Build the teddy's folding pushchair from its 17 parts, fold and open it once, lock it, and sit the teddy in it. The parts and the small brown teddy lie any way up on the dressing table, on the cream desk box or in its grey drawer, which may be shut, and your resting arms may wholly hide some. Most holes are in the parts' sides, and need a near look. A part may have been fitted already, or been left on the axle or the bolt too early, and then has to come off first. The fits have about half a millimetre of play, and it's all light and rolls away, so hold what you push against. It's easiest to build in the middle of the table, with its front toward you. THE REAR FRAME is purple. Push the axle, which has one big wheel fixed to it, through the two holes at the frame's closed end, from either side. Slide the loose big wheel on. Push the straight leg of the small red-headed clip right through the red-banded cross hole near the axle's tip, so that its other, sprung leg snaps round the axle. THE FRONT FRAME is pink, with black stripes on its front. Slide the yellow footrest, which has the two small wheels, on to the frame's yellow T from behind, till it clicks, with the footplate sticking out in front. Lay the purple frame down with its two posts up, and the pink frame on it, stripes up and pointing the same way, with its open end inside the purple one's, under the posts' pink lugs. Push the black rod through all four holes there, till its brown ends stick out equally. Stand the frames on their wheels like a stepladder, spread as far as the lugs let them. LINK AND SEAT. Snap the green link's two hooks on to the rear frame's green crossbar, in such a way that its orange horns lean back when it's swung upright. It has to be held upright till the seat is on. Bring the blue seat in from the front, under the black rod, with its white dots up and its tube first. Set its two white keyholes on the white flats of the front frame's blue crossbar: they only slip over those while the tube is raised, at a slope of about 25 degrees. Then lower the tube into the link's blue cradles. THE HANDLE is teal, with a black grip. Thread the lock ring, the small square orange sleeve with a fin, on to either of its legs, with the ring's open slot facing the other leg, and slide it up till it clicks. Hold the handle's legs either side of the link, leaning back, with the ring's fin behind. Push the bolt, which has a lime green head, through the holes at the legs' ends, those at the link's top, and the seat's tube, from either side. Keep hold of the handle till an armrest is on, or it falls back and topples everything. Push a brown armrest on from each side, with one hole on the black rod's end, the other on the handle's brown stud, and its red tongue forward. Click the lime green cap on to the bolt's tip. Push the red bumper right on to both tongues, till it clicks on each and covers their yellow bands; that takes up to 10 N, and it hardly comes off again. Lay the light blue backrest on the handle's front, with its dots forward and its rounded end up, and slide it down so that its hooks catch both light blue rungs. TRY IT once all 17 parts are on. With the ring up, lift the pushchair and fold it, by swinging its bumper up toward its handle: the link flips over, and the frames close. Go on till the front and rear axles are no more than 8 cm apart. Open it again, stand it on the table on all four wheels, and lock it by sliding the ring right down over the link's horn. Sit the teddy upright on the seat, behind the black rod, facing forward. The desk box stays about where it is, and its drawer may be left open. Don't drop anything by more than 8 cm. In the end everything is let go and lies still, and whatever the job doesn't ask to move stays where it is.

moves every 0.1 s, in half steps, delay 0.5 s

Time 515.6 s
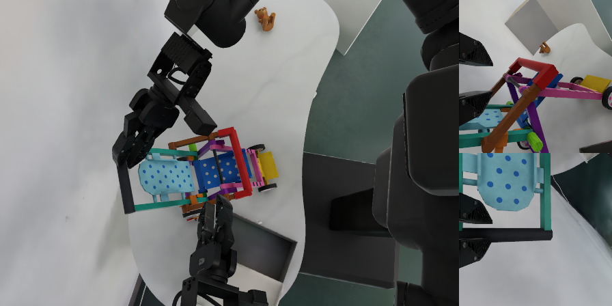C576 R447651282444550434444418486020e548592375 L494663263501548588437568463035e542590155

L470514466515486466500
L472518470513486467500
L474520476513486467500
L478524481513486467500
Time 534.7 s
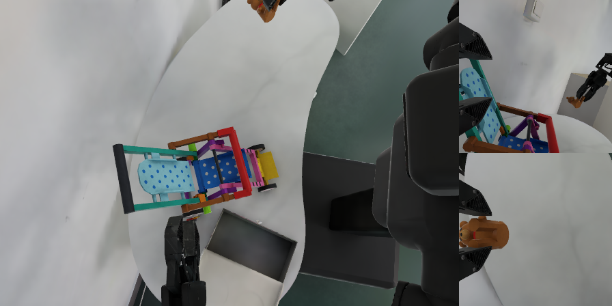C576 R533681402469595502425476438042e632613397 L481649256492517598529595486052e534588162

R489454453496484512490e504486499 L514494497489510515500
R487450443495482515490 L513490500487512518500
R490466463497488510490 L509492501492508514500
R488472457495488510490 L511496500492508514500
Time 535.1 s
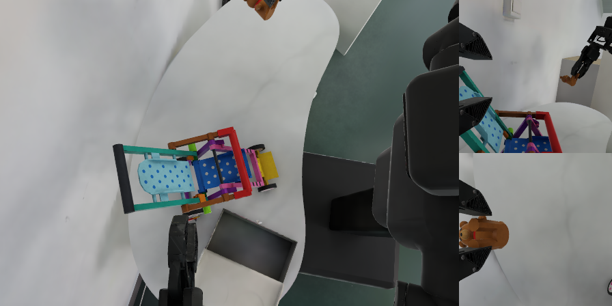C576 R530667394460591494435467432042e634613396 L484640255497525597513596476052e539583160

R484472442494484513490 L512500498489510517500
R484472429493480515490 L513496500488512519500
R488480451496486512490 L509494501492508514500
R488490451497488510490 L509494501492508514500
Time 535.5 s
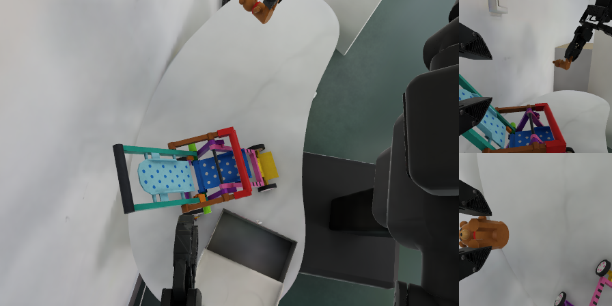C576 R528659385454588488445461427042e635611396 L486639254501532595502595468052e541581160

R485494437496484512490 L510498498489510517500
R483496425495480515490 L513496500490512519500
R487496449495488510490e498492501 L509496501492508514500
R489496449495488508490e496490501 L507496502492508514500
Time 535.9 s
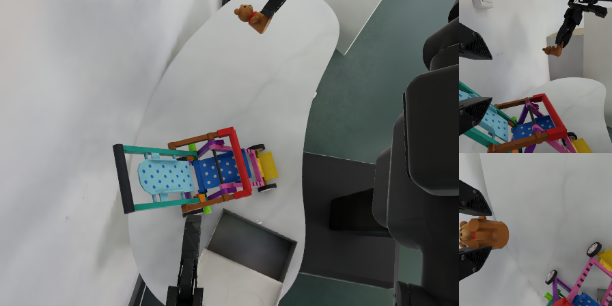C576 R526654374449583479456454423042e635612396 L488640254503539592490592461052e542579159

R487498438496484512490 L508498499489510517500
R485498427494482513490 L510498498487512518500
R489498449497488508490 L508496499492508514500
R489498449497486510490 L509496501492508514500
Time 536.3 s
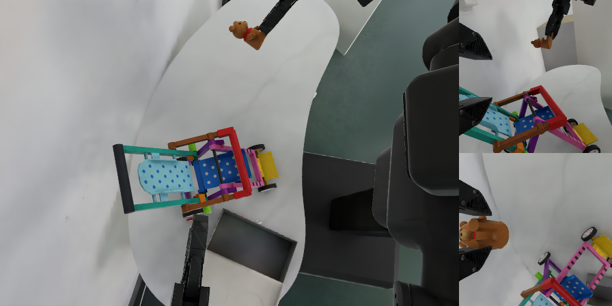C576 R523653362445578471469448420042e634613396 L490640253505546589477587456052e544578159

R485496437494484513490 L508498499489510517500
R484498425492482514490 L508498499488512519500
R489498449495488510490 L506498500492508514500
R491498448497486510490 L507496502492508512500
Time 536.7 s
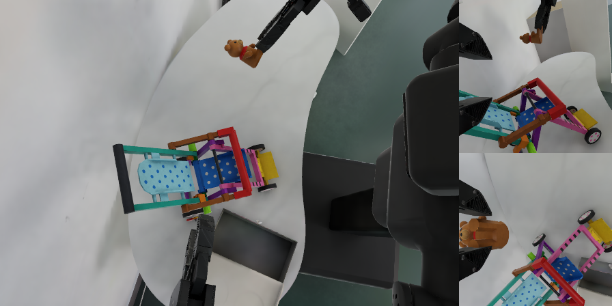C576 R521653350443573462481443420042e633612397 L492640253506553585466581452052e546576159

R484496435496484512490 L508498499489510517500
R486498422494480513490 L511498500488512519500
R493500447495486508490 L507496502492510514500
R491500448495486510490 L503496501496504506500
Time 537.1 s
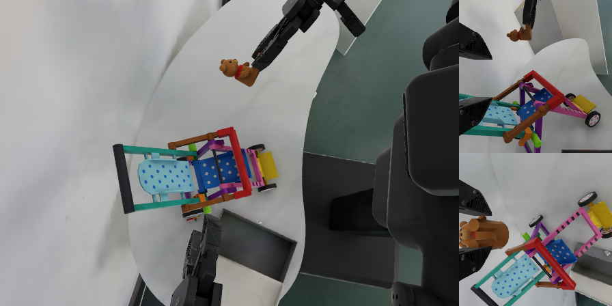C576 R518653338441566454494439421042e629612398 L493640252505559581454573449052e547575159

R485498437495484515490
R490500423494478513490
R496502450497486508490
R492500452495486508490
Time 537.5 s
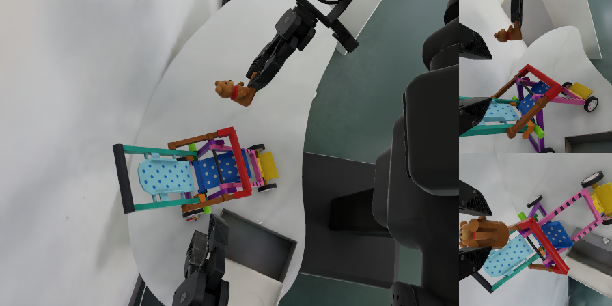C576 R515652326442560445508437423042e624611400 L495640252504565576444564448052e549573159

R487498437492480514490
R489502431492478514490
R488502434493480515490
R485502431493478515490
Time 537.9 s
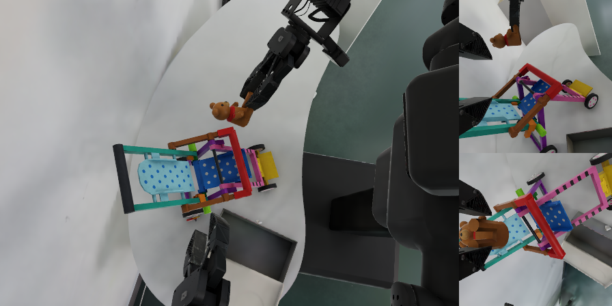C576 R513652314443553437522436427042e616610401 L495640252504566575442563448052e549572159

R488502440494480513490
R488502440493480515490e436516494
R486500435492476518490e430524490
R490502446492480512490
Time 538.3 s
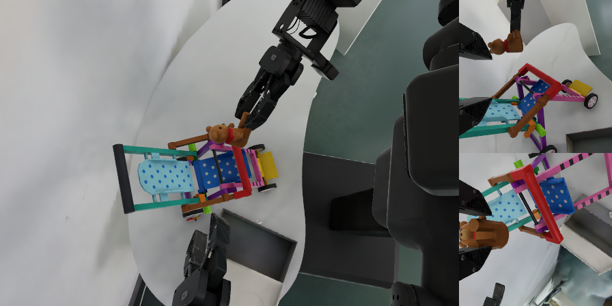C576 R510651301448544427538436434042e607609402 L495640252504566575442563447052e549572159

R487502449493482511490
R484498446493480515490
R487498447493482515490
R491502471497490508490
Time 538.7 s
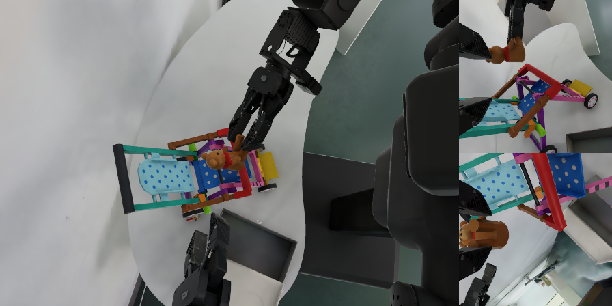C576 R508651289455535418555439444042e594610401 L495640252504566575442563447052e549572159

R495500476498492505490
R493498475497490508490
R492498473496490506490
R490500480498494505490
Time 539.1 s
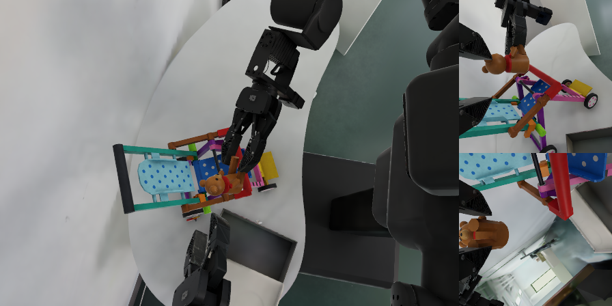C576 R506651277464526410569442456042e582613399 L495640252504566575442563447052e549572159

R494498483498494505490
R494498485498494505490
R494500485498494505490
R495498487498496505490
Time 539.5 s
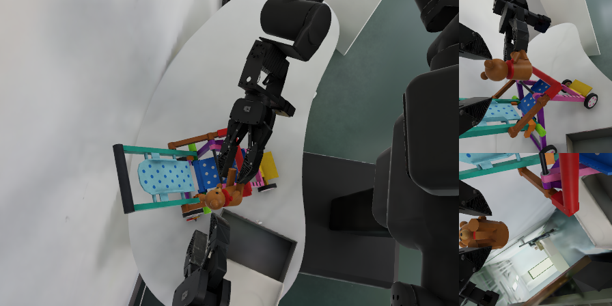C576 R505651272470523407574445462042e575615396 L495640252504566575442563447052e549572159

R495498487497496503490
R495498493
R496500500
hold
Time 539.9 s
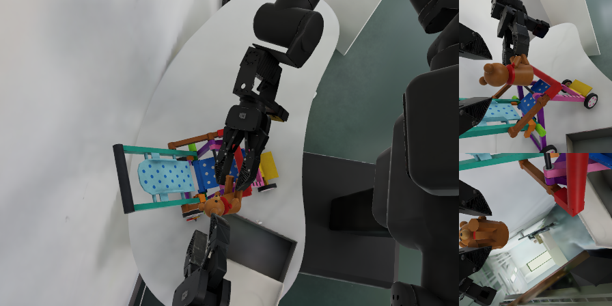C576 R504651268473521406578447467042e571616395 L495640252504566575442563447052e549572159

hold
hold
hold
hold
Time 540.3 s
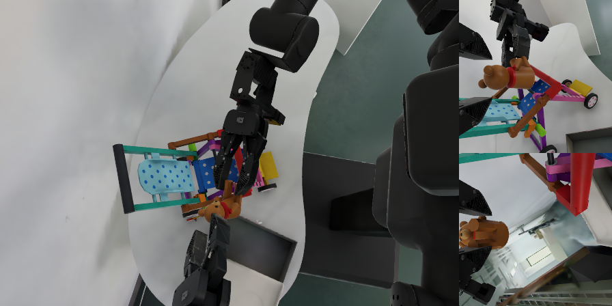C576 R504651266475519405580448469042e569617393 L495640252504566575442563447052e549572159

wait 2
L502510510
L505518519
L508520521
L506516517502500499500
L504510511
L504510509
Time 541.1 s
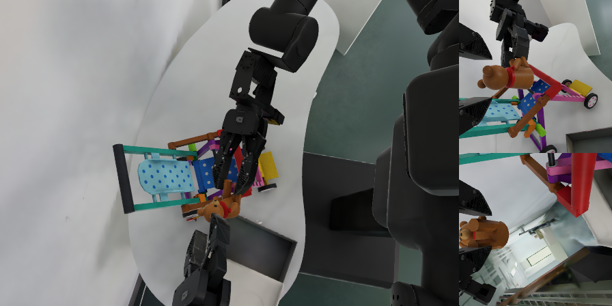C576 R504651267475519405580448469042e569617393 L495640252503566575442562447052e549572159

L500510511
L500512513
L502510510
L503508507
